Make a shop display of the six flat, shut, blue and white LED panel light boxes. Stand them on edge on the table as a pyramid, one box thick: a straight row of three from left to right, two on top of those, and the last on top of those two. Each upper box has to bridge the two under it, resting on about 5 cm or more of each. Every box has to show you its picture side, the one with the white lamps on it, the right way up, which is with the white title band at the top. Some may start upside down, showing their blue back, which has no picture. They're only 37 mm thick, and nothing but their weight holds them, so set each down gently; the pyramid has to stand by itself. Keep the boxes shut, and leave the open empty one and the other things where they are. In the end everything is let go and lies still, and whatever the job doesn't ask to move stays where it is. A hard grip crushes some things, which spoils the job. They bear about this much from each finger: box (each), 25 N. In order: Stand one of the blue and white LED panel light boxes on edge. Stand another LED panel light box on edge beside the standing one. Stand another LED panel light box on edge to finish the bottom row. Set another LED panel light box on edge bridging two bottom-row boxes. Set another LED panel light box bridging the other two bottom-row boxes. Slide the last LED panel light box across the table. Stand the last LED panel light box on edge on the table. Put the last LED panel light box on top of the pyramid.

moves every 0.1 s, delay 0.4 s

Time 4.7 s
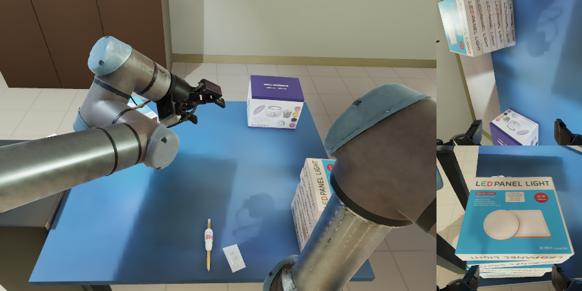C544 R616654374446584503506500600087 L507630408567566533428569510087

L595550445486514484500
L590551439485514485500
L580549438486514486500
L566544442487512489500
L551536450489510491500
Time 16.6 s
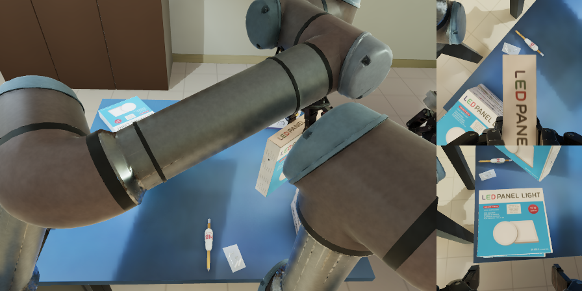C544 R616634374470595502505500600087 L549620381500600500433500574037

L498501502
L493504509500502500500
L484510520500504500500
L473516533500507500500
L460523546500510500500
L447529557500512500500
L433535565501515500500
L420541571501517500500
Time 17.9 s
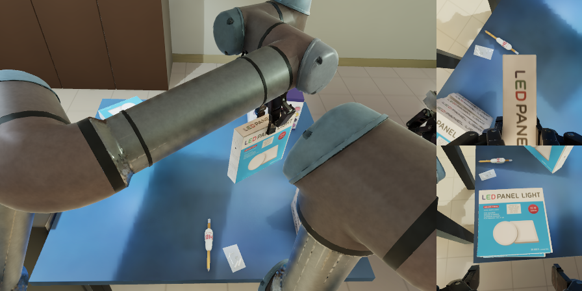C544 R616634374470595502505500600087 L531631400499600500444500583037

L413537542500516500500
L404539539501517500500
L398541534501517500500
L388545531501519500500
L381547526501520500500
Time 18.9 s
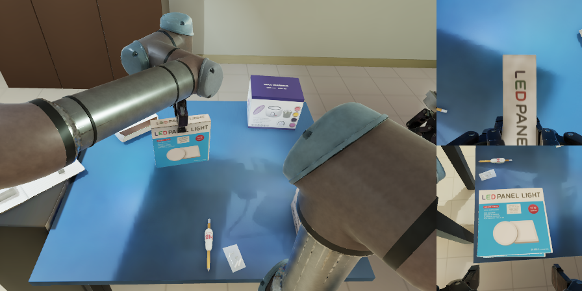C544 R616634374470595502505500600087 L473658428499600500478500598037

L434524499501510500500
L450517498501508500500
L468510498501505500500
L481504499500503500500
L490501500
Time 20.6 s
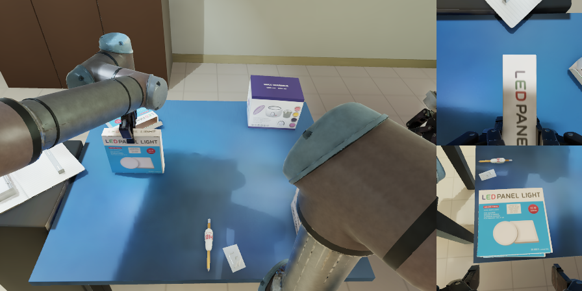C544 R616634374470595502505500600087 L438672430499600499498501600037

L500502500
L500503500499500500500
L500504500498500500500
L500505500
L499506500
L499506500
L499506500
L499506500
L499506500
L500506500
L500506499
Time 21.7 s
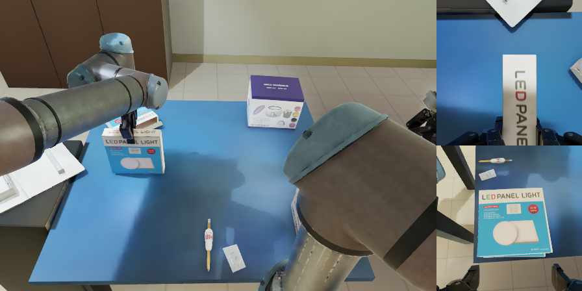C544 R616634374470595502505500600087 L438672430499600498498502600037

L500506499
L500506499
L500507499
L500507500
L499507500
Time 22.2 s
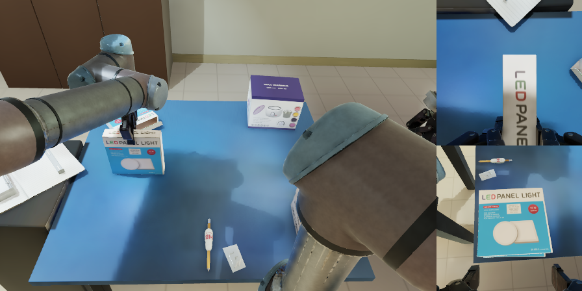C544 R616634374470595502505500600087 L438673430499600498498502600037

L500500500
L500500500
L500499500
hold
L500499501500500500525
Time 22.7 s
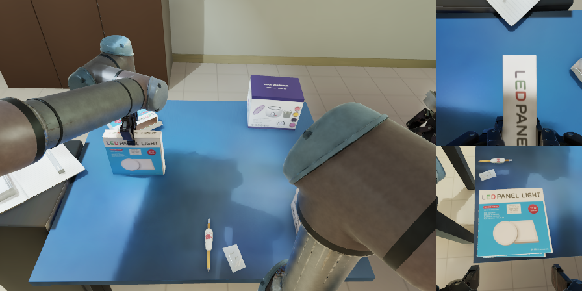C544 R616634374470595502505500600087 L438674431499600499498501600037

L500500500500500500525
L500500500500500500525
L500500500500500500525
L500495500500500500540
L500489500500500500529
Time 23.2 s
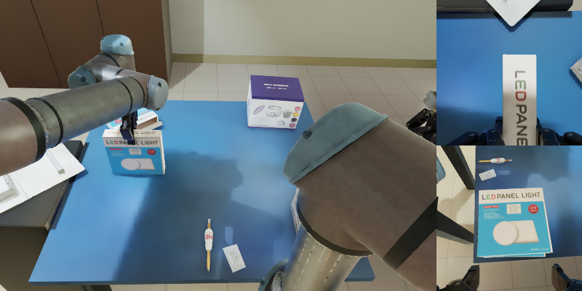C544 R616634374470595502505500600087 L438673431499600498498502600037

L500478499500500500525
L500469499500500500525
L500460495501500500519
L500455491
L500453482
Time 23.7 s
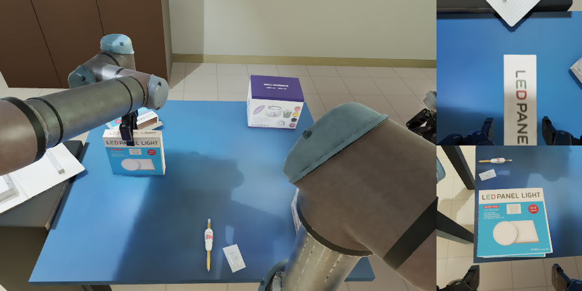C544 R616634374470595502505500600087 L438673431499600498498502600065

L501453474
L501454464
L501456456
L501462455
L501468458
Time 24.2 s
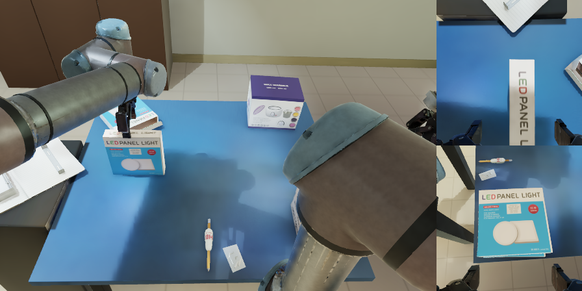C544 R616634374470595502505500600087 L438661429499600499498501600088

L500478469
L500486479
L500492488
L500496494
L500498497
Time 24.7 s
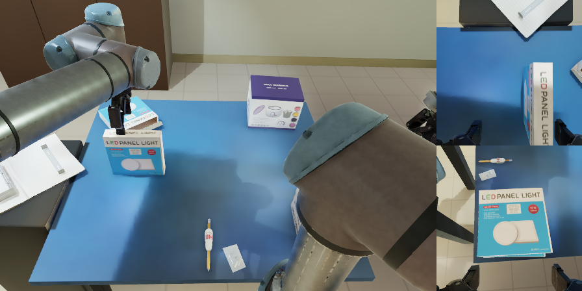C544 R616634374470595502505500600087 L439649417499600499498501600088

hold
hold
hold
hold
hold
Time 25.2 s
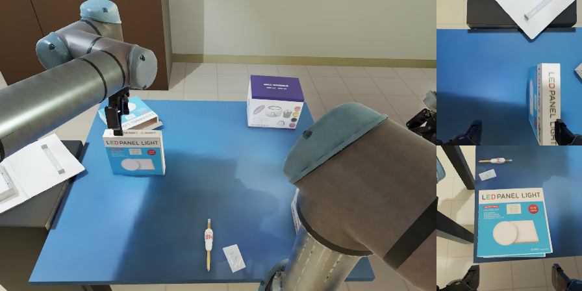C544 R616634374470595502505500600087 L439646413499600499498501600088

L502502501
L509504504501502498500
L519508509502505496500
L533514514504508494500
L548519519506512492500
L562523523508515490500
L576527524511518487500
L588529524512521485500
L599530522514524483500
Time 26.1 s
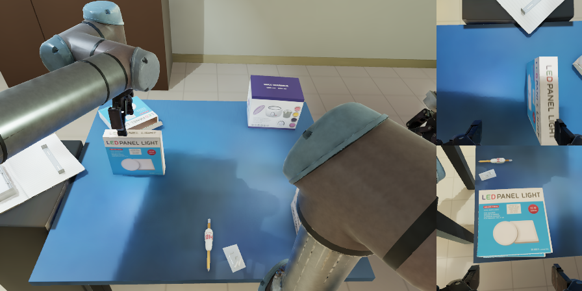C544 R616634374470595502505500600087 L442647415502600501501499600088

L608531518516527482500
L615530512517530481500
L620529504519532480500
L623527495520534480500
L624524485521535479500
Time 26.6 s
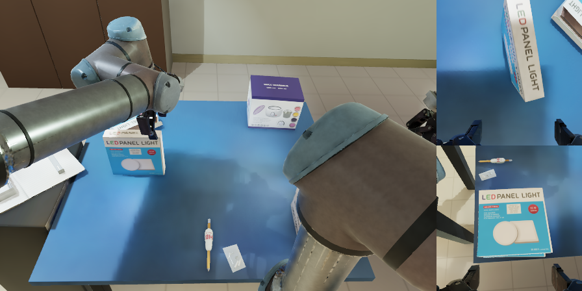C544 R616634374470595502505500600087 L469656423519598511522485596088

L623521474521535478500
L619518464522536478500
L613514455522535478500
L605511446523535478500
L597508439523534479500
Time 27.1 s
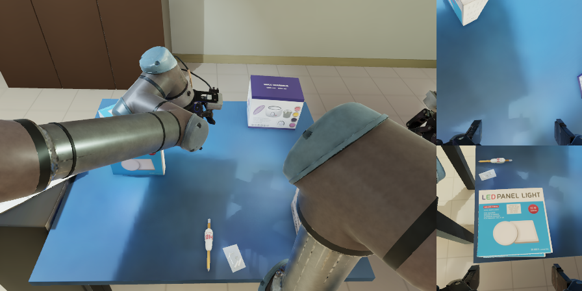C544 R616634374470595502505500600087 L505664422544588519546459579088

L587506433523533479500
L577504430522531480500
L566502429521529481500
L555501430519527482500
L545500433518524484500
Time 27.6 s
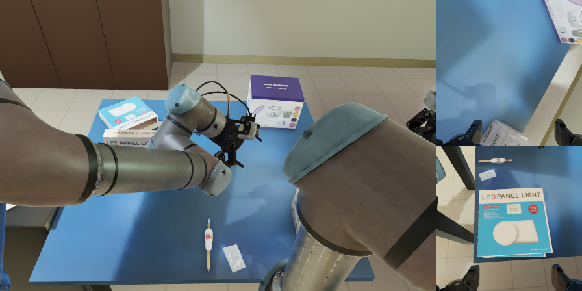C544 R616634374470595502505500600087 L535667410567572518557435550088

L536500439516521485500
L528500447513518487500
L521500457511514490500
L514500468508510493500
L509500480505507496500
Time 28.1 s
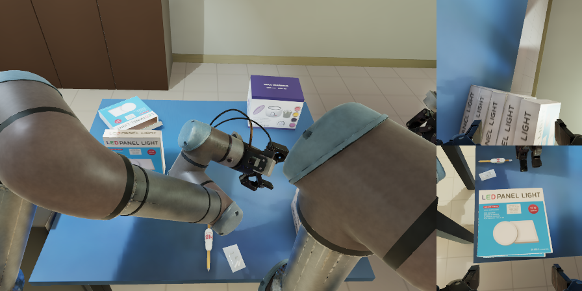C544 R616634374470595502505500600087 L555668389584554509552416518088

L505501488503504497500
L502501494
L501501497
L501501498
hold
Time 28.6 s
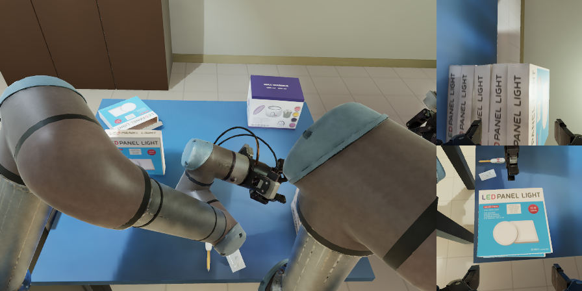C544 R616634374470595502505500600087 L561667377589545502545411502088

hold
hold
R502519503499498504500
R504559507499496515500
R502597508500494526500
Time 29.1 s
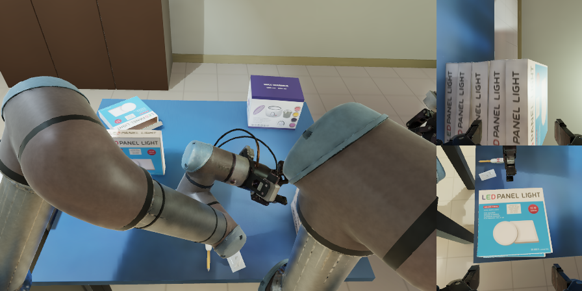C544 R616634374470595502505500600087 L561667376590544501544410500088

R500606507500494529500
R498585504501496523500
R497556502501498515500
R498531501501499509500
R499516500500500504500
R499508500
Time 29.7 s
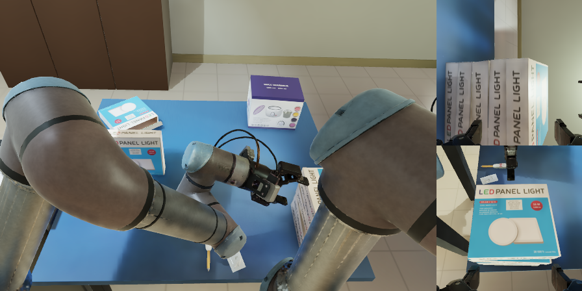C544 R617652376454589499500501600087 L561668376590543501543410500088

R499504500
R499502500
hold
hold
hold
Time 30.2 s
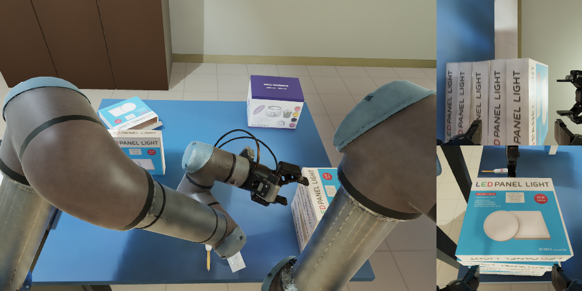C544 R616662376446584499499500600087 L561668376590544501544410500088

hold
R500505500 L500502500500500500486
R499510500 L501505500500500500486
R499516500 L502507500500500500486
R498519500 L503510500
R496521500 L505511500500500500493
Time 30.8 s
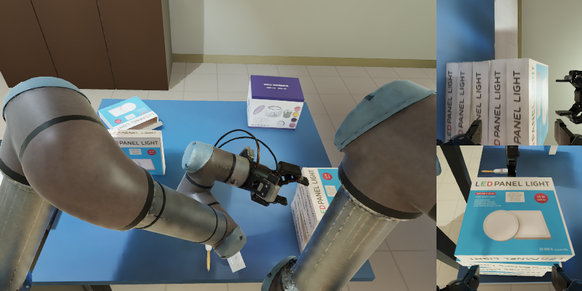C544 R616663376446584499499500600087 L561668376590544501544410500088

R495522500 L506511500
R491521500 L508510500
R489519500 L509509500
R485514500 L510508500
R482509500 L510506500
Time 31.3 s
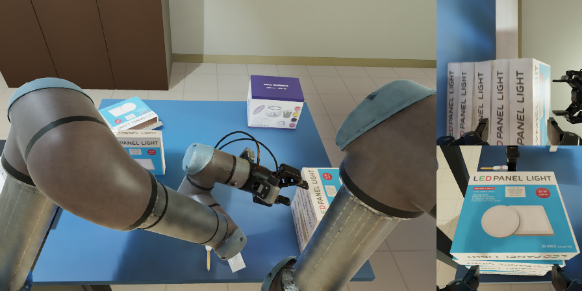C544 R615667376446584499499500600087 L562669376590544501544410500073

R479505500 L511505500
R478501500 L511504500
R477500500 L509503500
R477500500 L506502500
R477500500 L504502500
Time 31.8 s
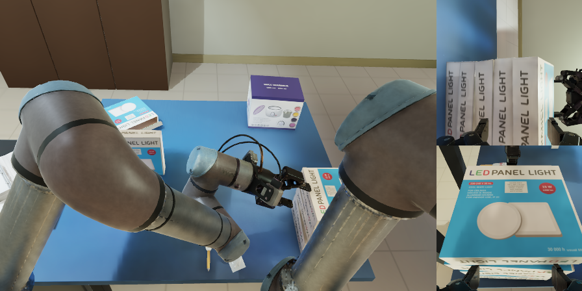C544 R612672376446584499499501600087 L564672376590544501544410500074

R477500500 L502502500
R476499499 L502502500
R476499499 L501502500
R480499500 L501502500
R485499500
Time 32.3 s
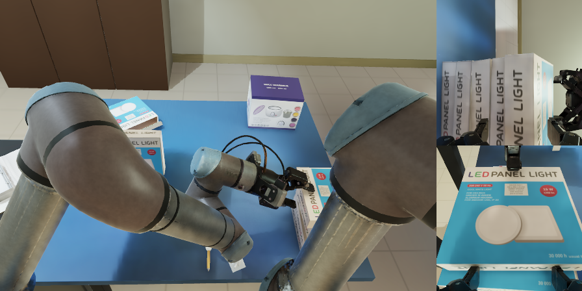C544 R605673376446584499499501600087 L567672376590543501543410500074

R490499500
R494499500
R501495500 L500492500
R506490500 L501485500
R514483500 L503472500500500500490
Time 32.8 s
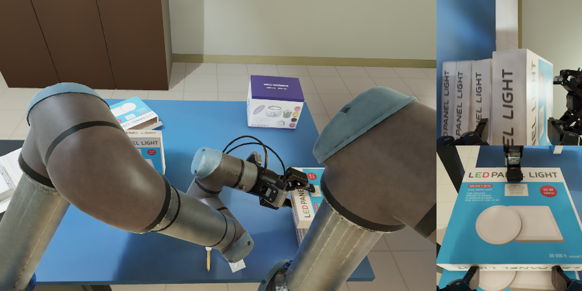C544 R599673376446584499499501600087 L567673376590544501544410500074

R522476501 L505459500500500500490
R525472500 L508454500500500500481
R527471500 L510450500500500500481
R524474500 L510455500500500500467
R521478500 L510461500500500500472
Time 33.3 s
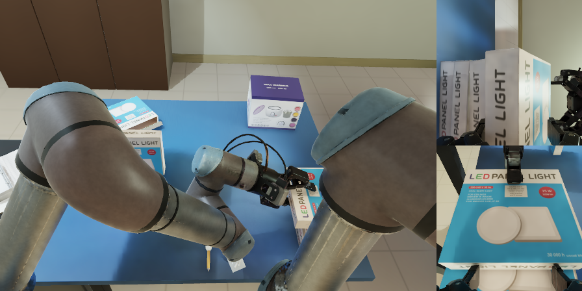C544 R600670376446584499499500600087 L567669376590544501544410501074

R515484500 L508472500500500500476
R510490500 L505481500500500499481
R506494500 L503488500500500499488
R503497500 L501493500
R502498500 L500494500
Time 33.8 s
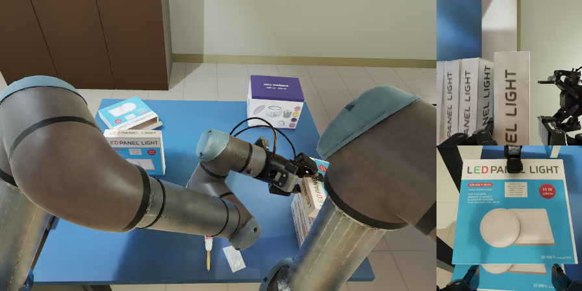C544 R607663376446584499499500600087 L570657376590544501544410501048

L500495500
L500496500
L500497500
L500498500
hold
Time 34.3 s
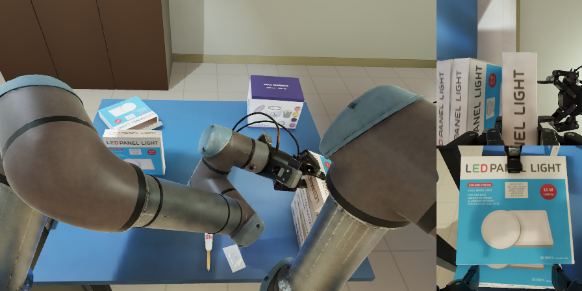C544 R608661376446584499499500600087 L571655376590544501544410501037

hold
hold
R500499500 L498497500500500503500
R501497500500500498500 L497494501500500506500
R503492500500500497500 L493488503500502511500
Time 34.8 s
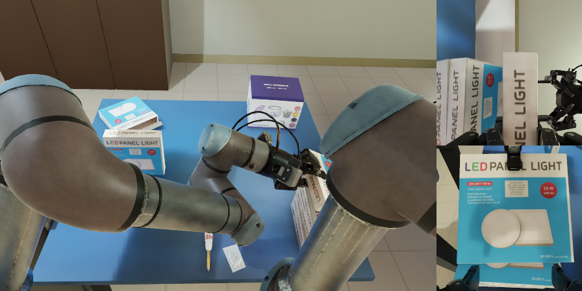C544 R609661376446584499499500600087 L571654376590544501544410501037

R505488500500500495500 L490483504501504515500
R507483500501500493500 L484477506501507519500
R508479501501500491500 L479472507501509523500
R508478501501500490500 L476471508502512525500
R508477501500500490500 L474470508502514526500
R508477501500500491500 L474471507503516526500
R508478501500500491500 L474472507503517526500
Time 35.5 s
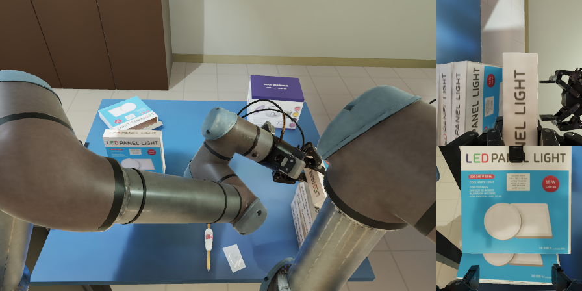C544 R610659376449586499499500600087 L569650377584554499554416499037

R507480501500500492500 L476474506504518526500
R507481501500500492500 L477476506505519525500
R506482500500500493500 L478478506506520525500
R506483500500500493500 L479479505507520524500
R505485500501500494500 L481484505508520524500
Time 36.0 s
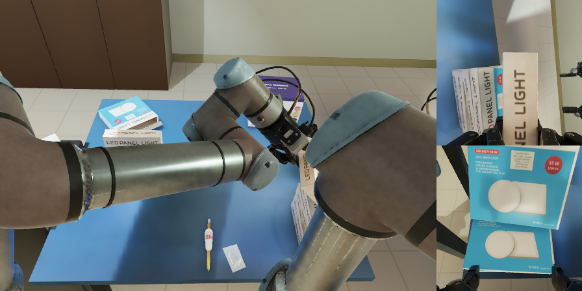C544 R612652376457590499499500600087 L562641380566574490573433488037

R505486501501500494500 L483485504508520523500
R504487501501500495500 L484487504509520523500
R504488501500500495500 L486489504510521522500
R503489501500500496500 L487491504511521522500
R503490501500500496500 L489492504512521521500
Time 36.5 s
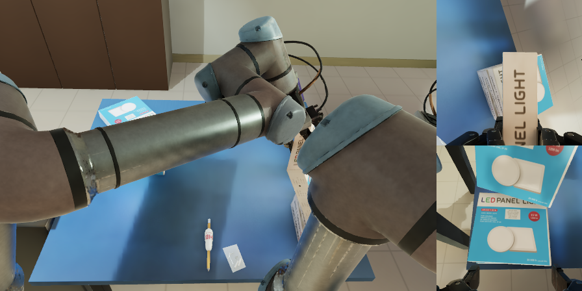C544 R614648376463593499499500600087 L556634382543589485583455468037

R502492500500500497500 L490494503513521520500
R502493500500500497500 L492495503513520519500
R501495500 L494497502512518516500
R501496501 L495498502510515514500
R501497501 L497500501507510509500
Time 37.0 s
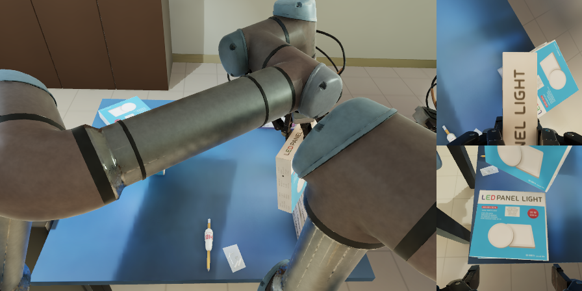C544 R615645376468595499499500600087 L552630383519598489582478447037

R500497501 L498501501504507506500
R500498501 L499502500502504504500
R500498500 L500503500501502502500
L500503500
L500503500
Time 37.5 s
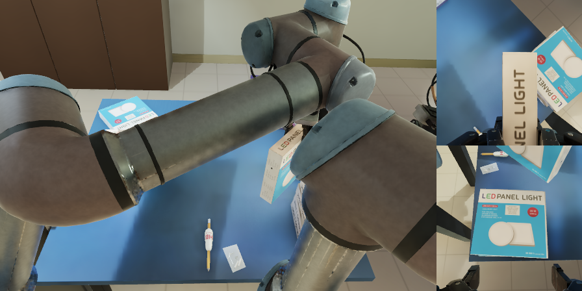C544 R616643376469595499499501600087 L550628384502600499573497432037

L500503500
L500503500
L500502499
hold
hold
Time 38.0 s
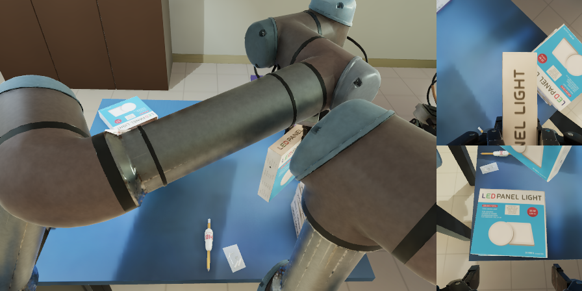C544 R616643376470595500499500600087 L550628384501600500572500430037

hold
hold
hold
L498500502
L494504509500503500500
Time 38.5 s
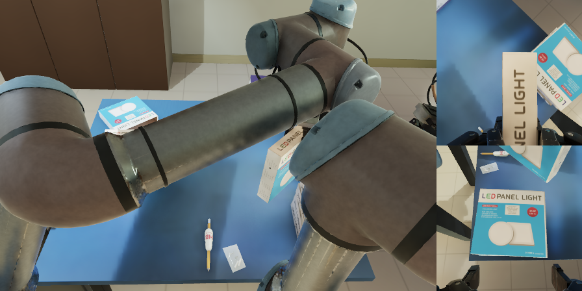C544 R616643376470595500499500600087 L550629384500600500571500430037

L488511518500506500500
L479518530500510500500
L470526541500514500500
L460535550500518500500
L451541558500521500500
L441547563500523500500
L433551566500525500500
L426554567500527500500
L420555565500528500500
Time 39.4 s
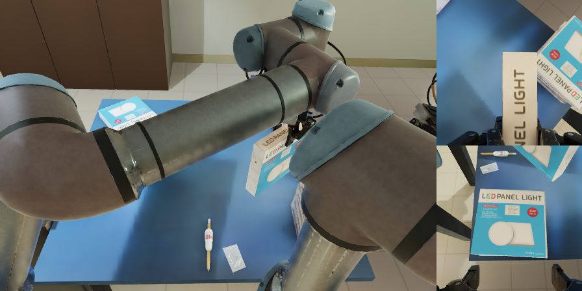C544 R616643376470595500499500600087 L543635393500600500563500422037

L416556562500528500500
L414554557500528500500
L415552550500527500500
L418549543500525500500
L424544536500523500500
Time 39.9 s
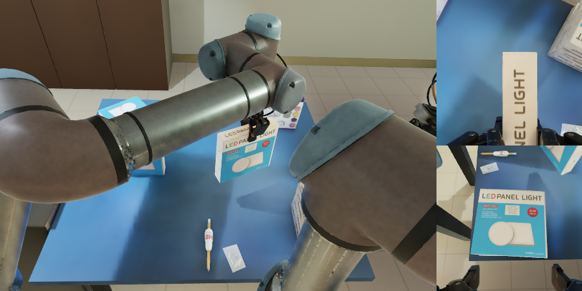C544 R616643376470595500499500600087 L523650412500600500541500409037

L433538529500520500500
L445531523500516500500
L459522516500512500500
L474515510500507500500
L485508506500504500500
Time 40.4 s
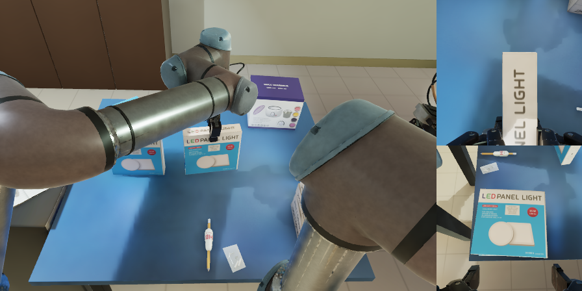C544 R616643376470595499499500600087 L499665427500600500515500401037

L492505504
L496502502
L498501502
hold
hold
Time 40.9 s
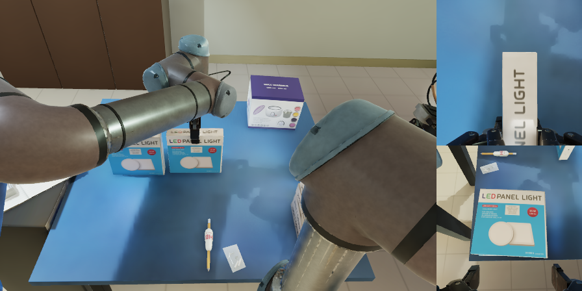C544 R616643376470595499499500600087 L487672432499600500503500400037

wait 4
L500500500
L500502500
L500502499
L500503499
L499504499
L499504499
L500504499
L500505499
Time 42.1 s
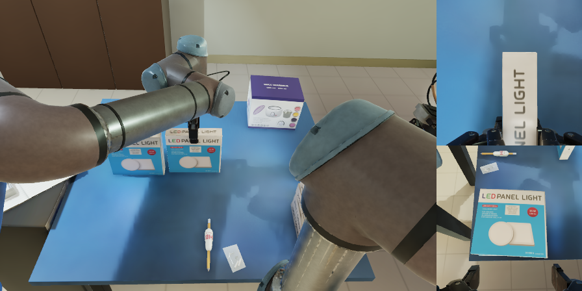C544 R616643376470595499499500600087 L487672432500600500502500400037

L500505499
L499505499
L499505499
L499505499
L500505499
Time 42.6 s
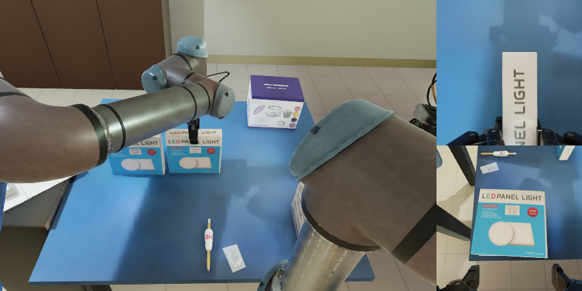C544 R616643376470595499499500600087 L487673432500600500502500400037

L500505499
L500505499
L500505499
L499505499
L499505499
